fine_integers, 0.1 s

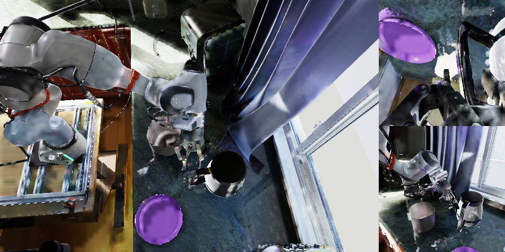R 554 -198 147, -6 -67 -74, 97 13 -19, 47. Camera 520 -470 1023, 3 44 -89, 100 -7 0
55394,-19845,14728,16468,20206,-8250,4711

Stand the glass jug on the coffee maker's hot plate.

56095,-20049,14196,16641,19891,-8530,4674
